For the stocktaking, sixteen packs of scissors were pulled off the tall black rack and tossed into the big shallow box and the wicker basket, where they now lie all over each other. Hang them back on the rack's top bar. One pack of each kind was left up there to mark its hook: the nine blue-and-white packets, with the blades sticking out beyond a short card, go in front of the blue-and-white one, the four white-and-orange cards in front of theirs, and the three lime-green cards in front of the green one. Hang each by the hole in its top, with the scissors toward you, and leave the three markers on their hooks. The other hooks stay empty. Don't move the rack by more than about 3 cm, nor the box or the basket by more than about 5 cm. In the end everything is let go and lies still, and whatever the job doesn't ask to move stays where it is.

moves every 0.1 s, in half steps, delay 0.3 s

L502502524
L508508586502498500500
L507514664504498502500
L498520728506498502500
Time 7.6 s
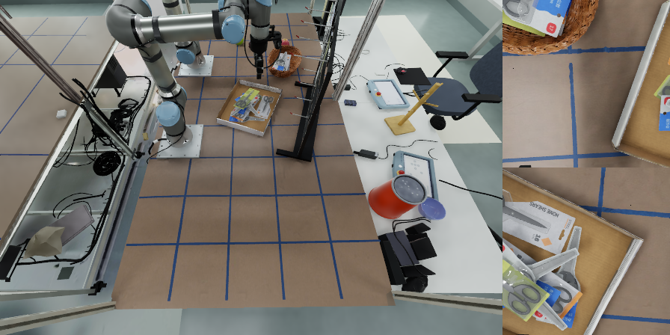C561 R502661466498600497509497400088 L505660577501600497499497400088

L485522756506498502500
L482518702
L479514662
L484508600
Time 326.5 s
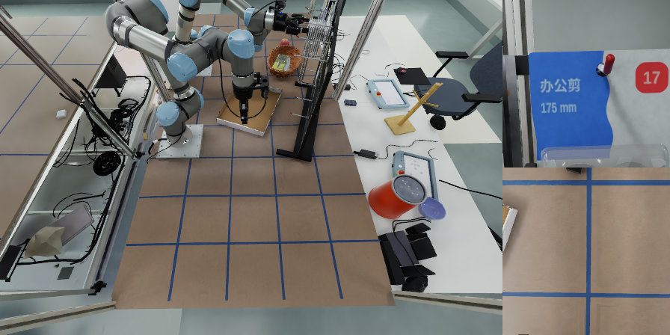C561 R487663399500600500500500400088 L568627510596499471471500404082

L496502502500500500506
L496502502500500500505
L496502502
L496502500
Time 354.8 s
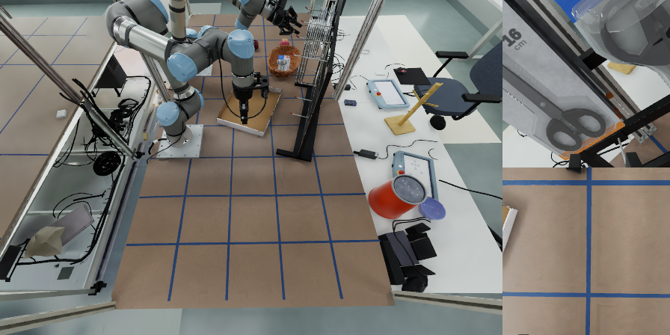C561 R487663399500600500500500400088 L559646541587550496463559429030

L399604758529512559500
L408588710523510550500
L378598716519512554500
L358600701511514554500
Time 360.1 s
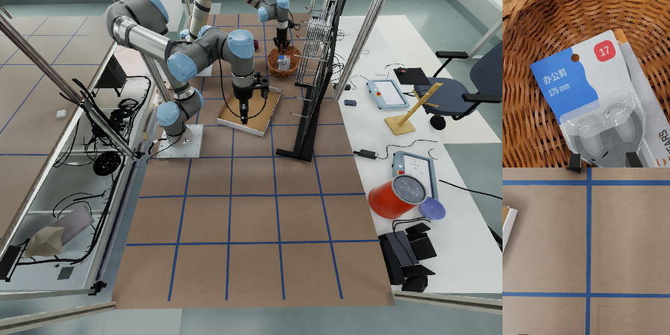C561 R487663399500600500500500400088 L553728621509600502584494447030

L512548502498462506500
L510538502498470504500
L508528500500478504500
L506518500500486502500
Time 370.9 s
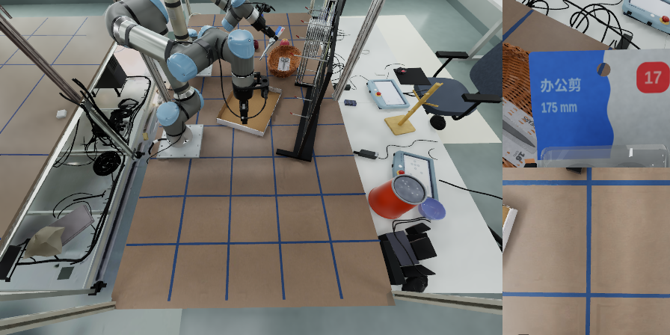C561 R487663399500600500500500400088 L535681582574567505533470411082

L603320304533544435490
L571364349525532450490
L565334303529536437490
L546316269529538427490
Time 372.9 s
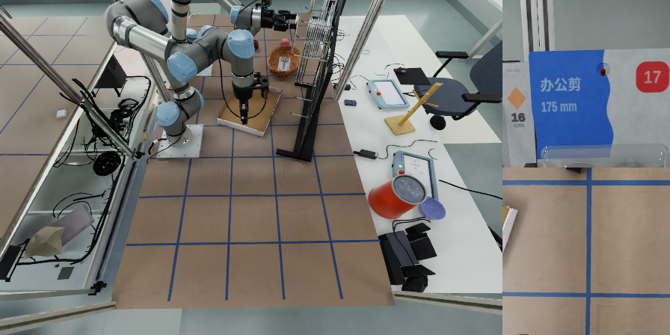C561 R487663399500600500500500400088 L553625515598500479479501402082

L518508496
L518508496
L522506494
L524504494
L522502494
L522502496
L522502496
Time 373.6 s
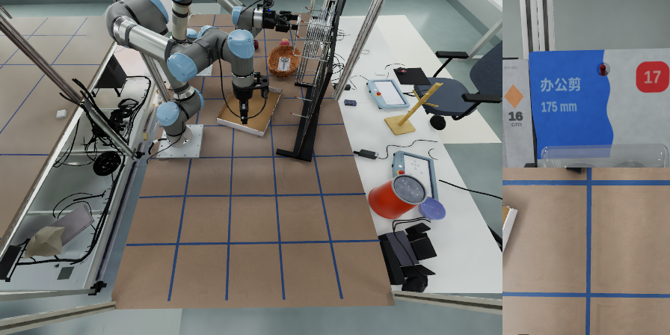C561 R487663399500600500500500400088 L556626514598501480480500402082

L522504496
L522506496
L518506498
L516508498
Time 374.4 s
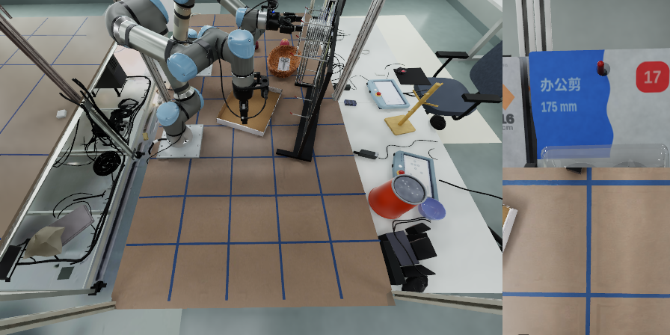C561 R487663399500600500500500400088 L560627513598501480480500402082

L514500498500508500490
L514500498500510500490
L510500498500508500490
L510500498
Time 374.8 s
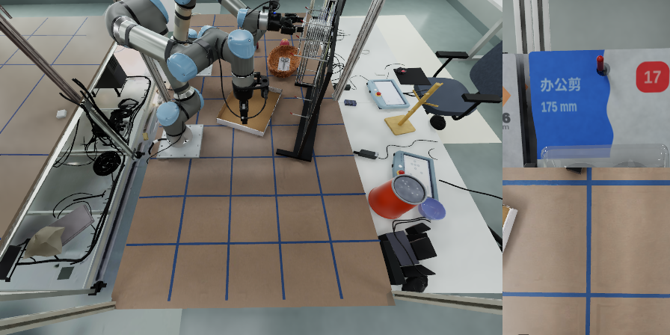C561 R487663399500600500500500400088 L562627512598501478478500402082

L508500500
L508502500
L508502500
L508502500500502500490
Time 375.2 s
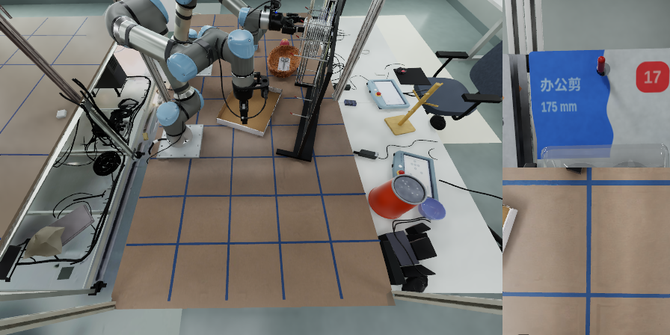C561 R487663399500600500500500400088 L563627512597501475475500403082

L510500500
L510500500
L510500500
L508500500500502500490
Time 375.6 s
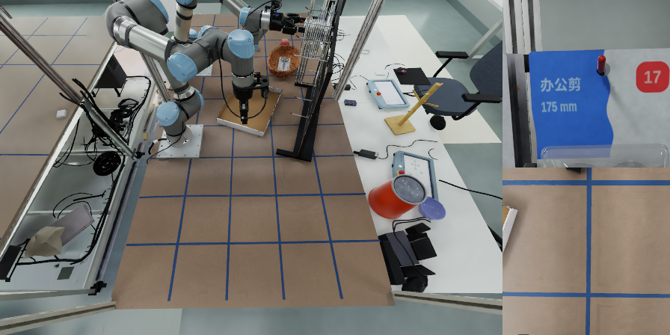C561 R487663399500600500500500400088 L564627511597501474474500403082

L508500500
L508500500
L506500500
L506500500
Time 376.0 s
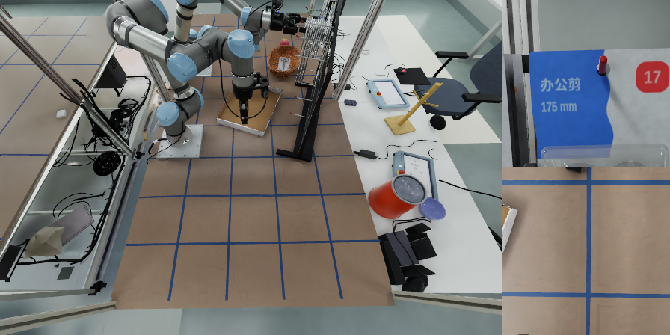C561 R487663399500600500500500400088 L565627511596501474474500404082

hold
hold
hold
hold
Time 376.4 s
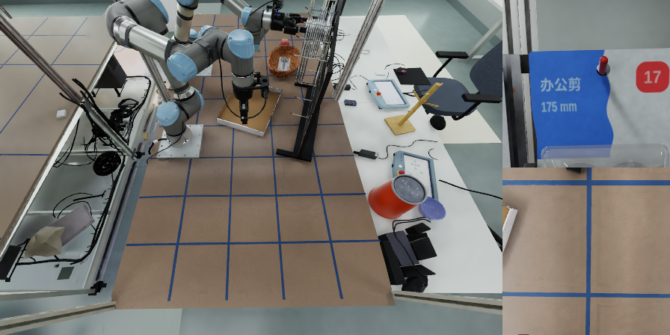C561 R487663399500600500500500400088 L565627511596501473473500404082

hold
L500502502500500500514
L500504502500500500506
L498504502500502500506
L496504502500502500506
L494504500500500500505
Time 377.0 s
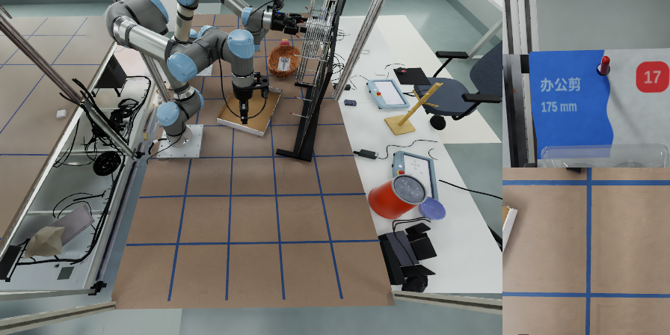C561 R487663399500600500500500400088 L566627511596501473473500404082

L494502500
L496498500
L496498500
L496498498
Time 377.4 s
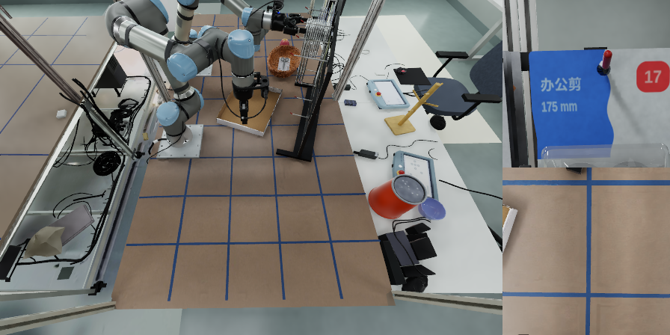C561 R487663399500600500500500400088 L566628511596501473473500404087

L496498498
hold
hold
hold
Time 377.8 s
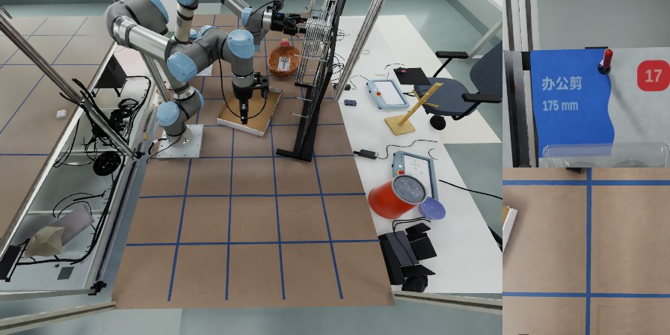C561 R487663399500600500500500400088 L565628511596501473473500404087

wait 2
L472498508
L416498525
L387500534
L401500532
L428502523
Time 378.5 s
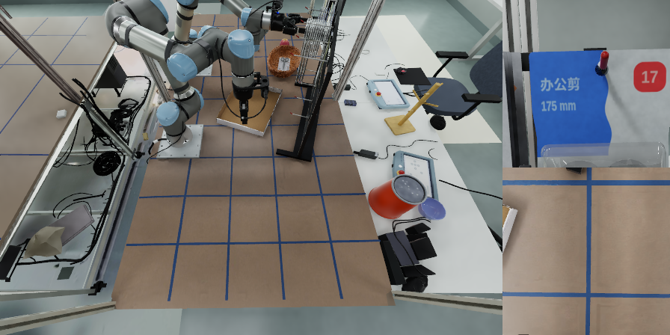C561 R487663399500600500500500400088 L563628512596501473473500404087

L458502515
L480502506
L490500502
hold
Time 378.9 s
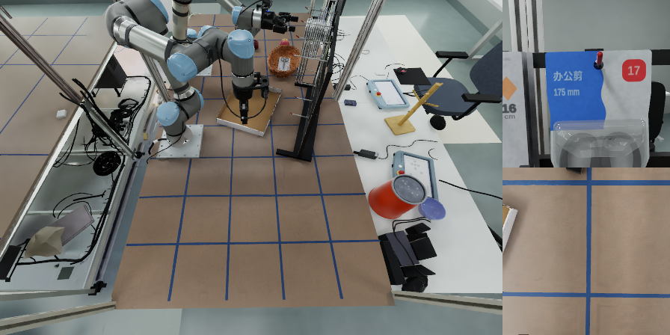C561 R487663399500600500500500400088 L552628515596501473473500404087

hold
hold
L504500500
L504500500
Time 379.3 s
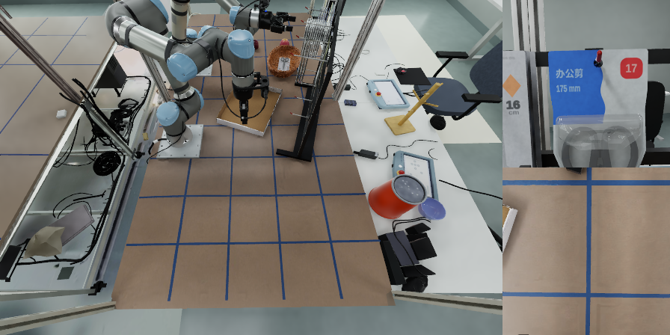C561 R487663399500600500500500400088 L550628516596501473473500404087

L504500500
L504500500
L504502500
hold
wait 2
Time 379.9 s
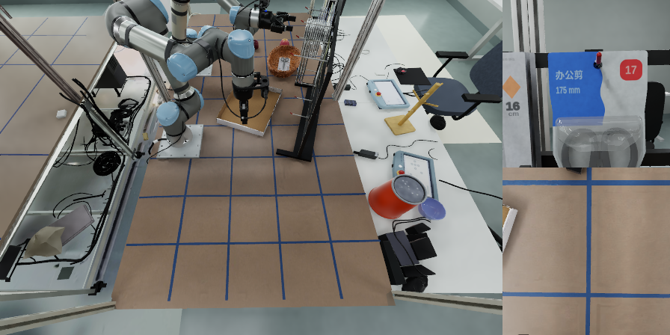C561 R487663399500600500500500400088 L551627515596500473473500404087

hold
L502502504502500502500
L508506514506500504500
L520514528516498508500
L533522549526496512500
L543534571536494517500
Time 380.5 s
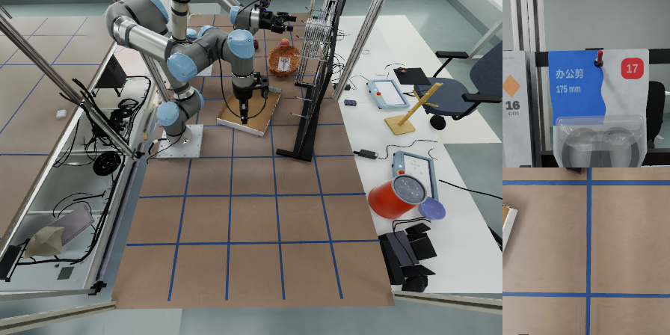C561 R487663399500600500500500400088 L551628516596501473473501404087

L554546595546492525500
L558556617555492531500
L558566639561492537500
L553576659567496543500
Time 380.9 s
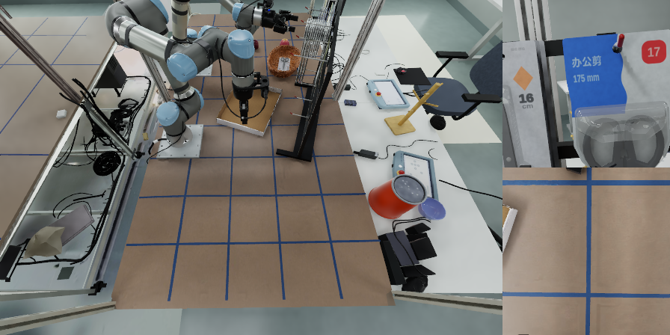C561 R487663399500600500500500400088 L556631522597509476475510404087

L541584677569498549500
L525592692569502555500
L508596704569506561500
L486598708565510565500
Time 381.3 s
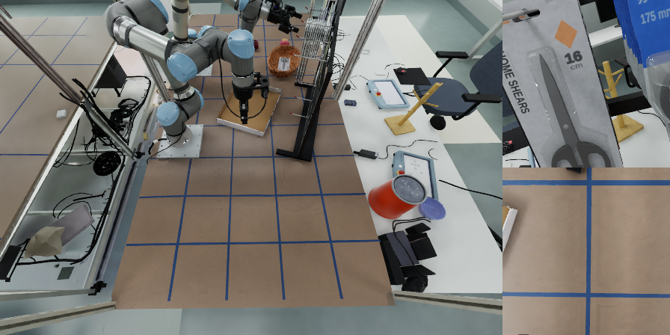C561 R487663399500600500500500400088 L563640539594530484474531408087

L464598711561514567500
L442596707553518569500
L422592699547520569500
L405586688539522569500
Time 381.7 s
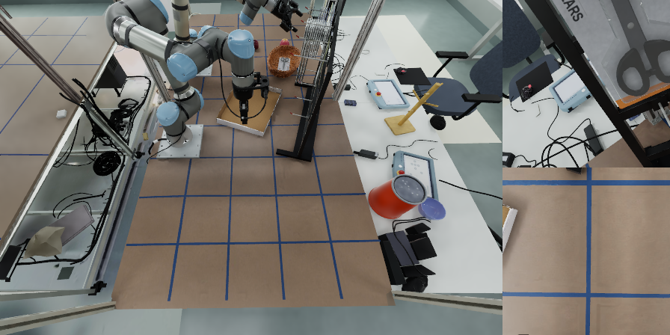C561 R487663399500600500500500400088 L565652563583556494462548421087

L391578672531524567500
L381568654523524564500
L376558634517524560500
L378548614511524554500
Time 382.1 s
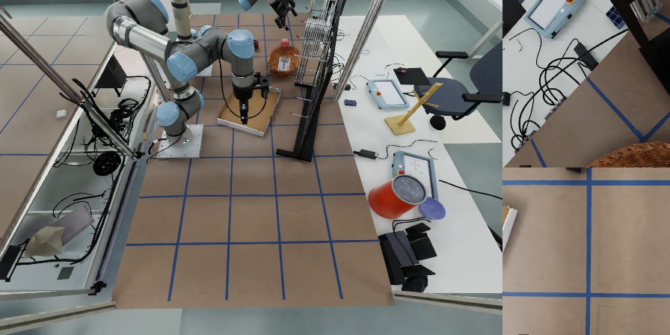C561 R487663399500600500500500400088 L556663587563578501442548434087

L386538596507522548500
L397530576503520540500
L415522558501516532500
L437514539500510522500
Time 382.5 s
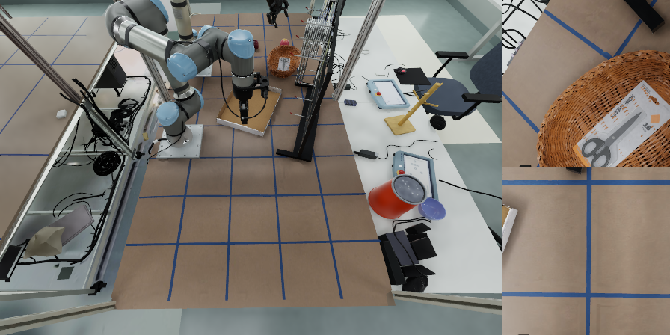C561 R487663399500600500500500400088 L541670604542591502426536444087

L458510523500506514500
L474504512500504508500
L486502506
L492502502
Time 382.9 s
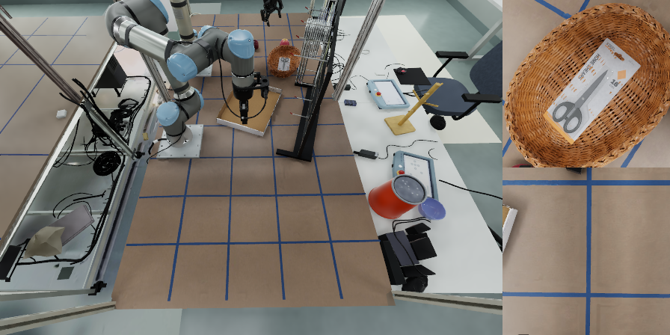C561 R487663399500600500500500400088 L532672610531595500419527448087

L496500500
hold
hold
L508512500502504502500
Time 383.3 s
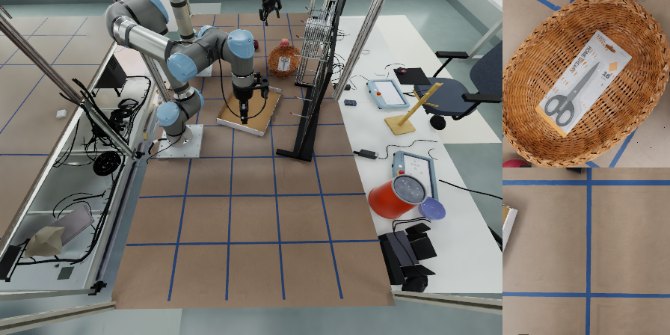C561 R487663399500600500500500400088 L530673611529596500418525449087

L532546501504516506500
L566600501508534514500
L602662498512554522500
L626726492515570530500
L604694492510560524500
L606732486510568528500
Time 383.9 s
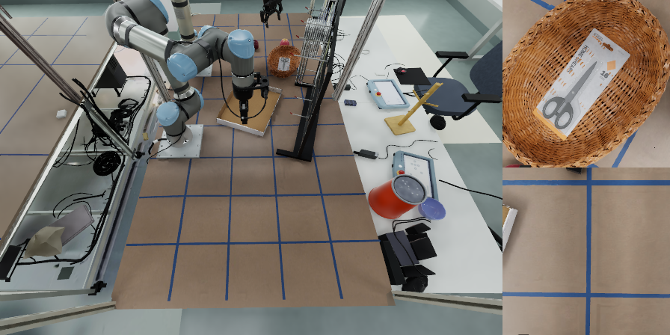C561 R487663399500600500500500400088 L535680611525597500413523457087

L596756480509572530500
L574708483506558524500
L564724479506560524500
L550712479504556522500
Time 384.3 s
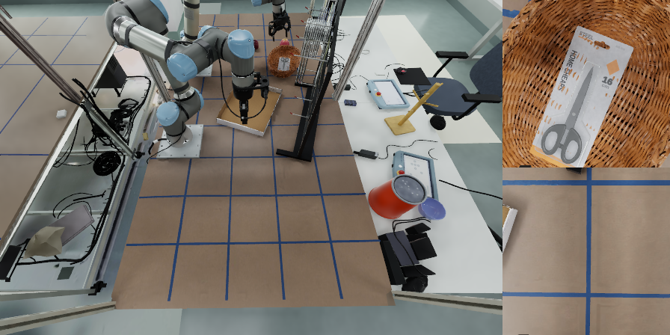C561 R487663399500600500500500400088 L548706610514599499402513484087

L538682479504546518500
L526632486502534512500
L516584490502520508500
L508546494500510504500
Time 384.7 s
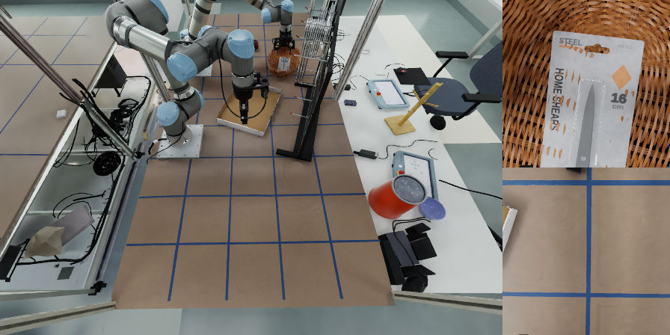C561 R487663399500600500500500400088 L555732608503600499400503509087

L506522496
L504510498
L504506498
L504502498
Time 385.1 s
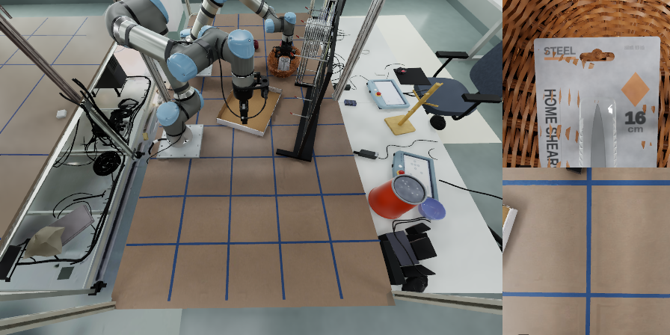C561 R487663399500600500500500400088 L556742607500600499401500517087

hold
hold
hold
hold
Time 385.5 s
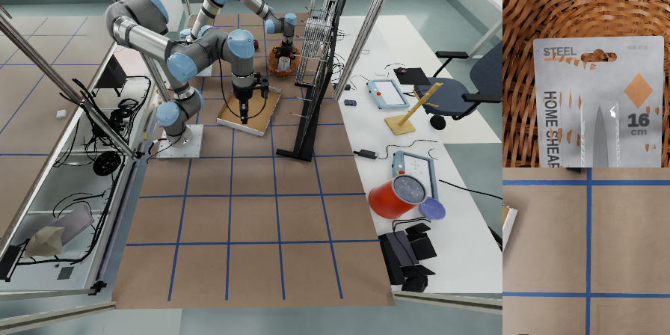C561 R487663399500600500500500400088 L557743607500600499401500517087

hold
L498502500502500500460
L498504500502500500460
L498506500502500500460
L498508500
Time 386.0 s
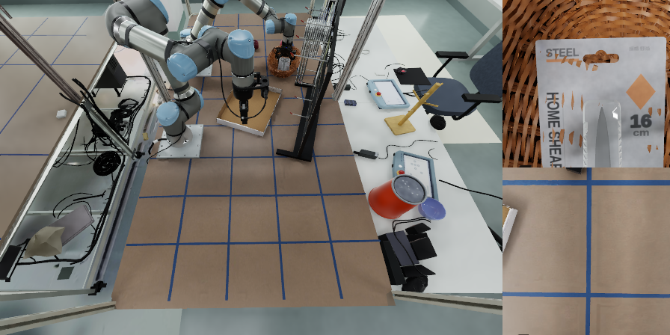C561 R487663399500600500500500400088 L557743607500600499401500517087

L498510500502500502460
L498512500500500502474
L498512500500500502483
L498510502500500502483
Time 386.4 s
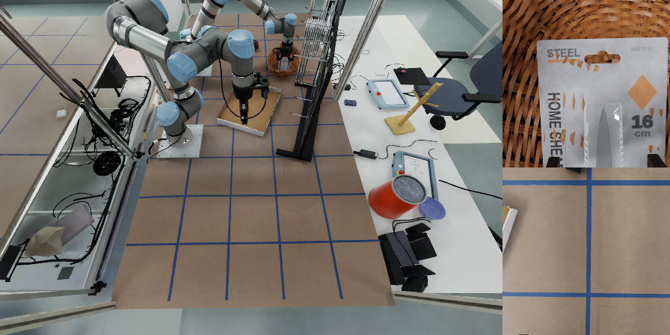C561 R487663399500600500500500400088 L557743607500600500401500517047

L498510502
L498510502
L500510500
L500508500
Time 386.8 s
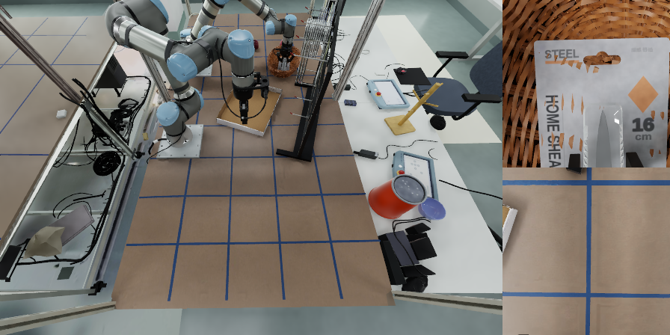C561 R487663399500600500500500400088 L557744607499600500401499517030

L500506502
L500504502
hold
hold
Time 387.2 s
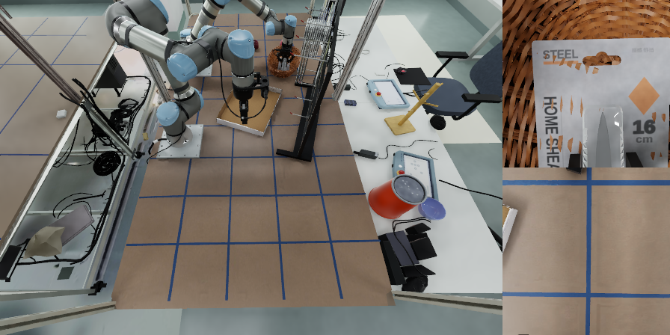C561 R487663399500600500500500400088 L557745607499600500401499517030

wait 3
L500500500502500500470
L500500500502500500470
L500500500502500500470
hold
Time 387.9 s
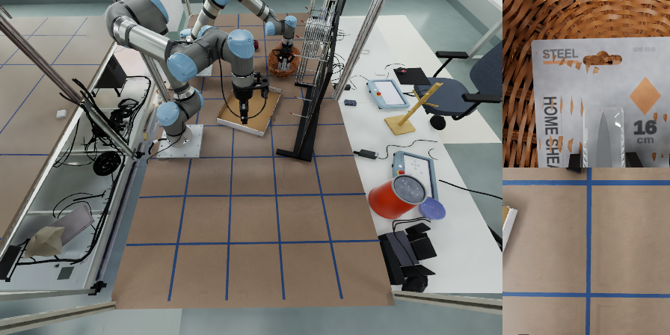C561 R487663399500600500500500400088 L557746607499600500401499517030

L500500498500500500484
L500500498500500500484
L500500498500500500484
hold
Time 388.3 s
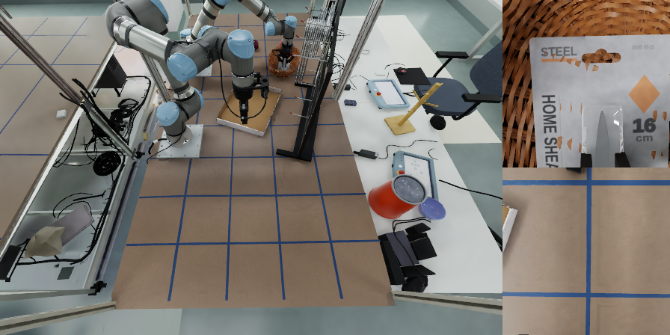C561 R487663399500600500500500400088 L557746607499600501401499517016

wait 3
L500490500
L500480500
L500460500
L500442500
L502428500
L500420500
L500416502
L500414502
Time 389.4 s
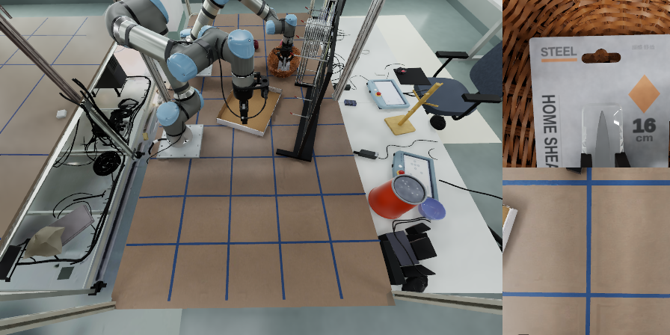C561 R487663399500600500500500400088 L557741607499600501402498517016

L500414502
L500414502
L500434502
L500452500
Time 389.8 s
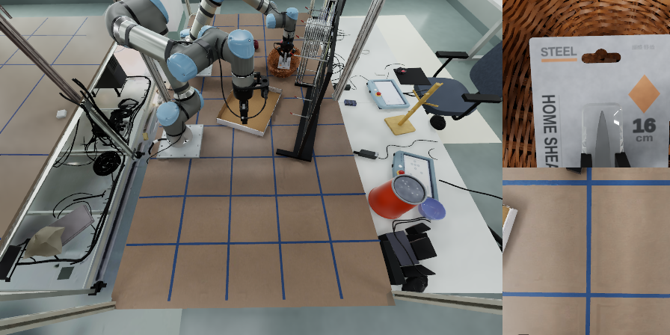C561 R487663399500600500500500400088 L557732607499600501402498517016

L500472500
L500484502
L502490502
L502492502
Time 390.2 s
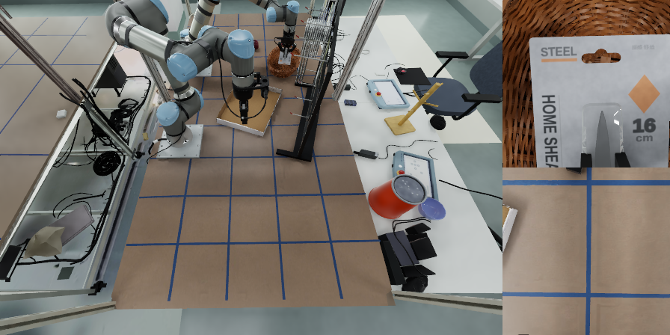C561 R487663399500600500500500400088 L557725607499600501402498517016

L502494500
hold
hold
hold
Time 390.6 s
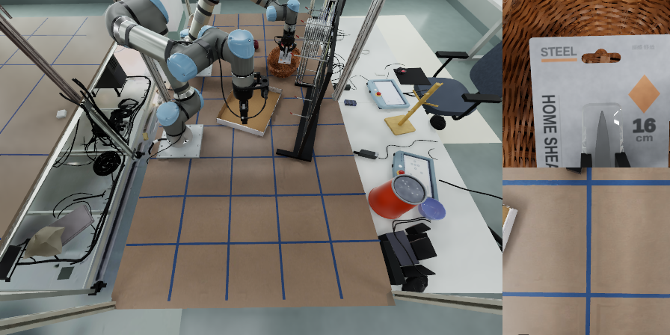C561 R487663399500600500500500400088 L557724607499600501402499517016

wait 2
L498488490498492492490
L498472482496484484490
L497454470492474474490
L497440460489466466490
L497432452485462460490
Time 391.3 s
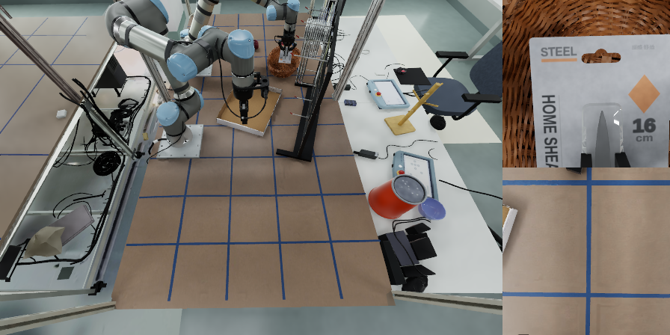C561 R487663399500600500500500400088 L557722606501600501401500516016

L497426448483458458490
L497424448481458458490
L495422446479458458490
L495420446477458458490
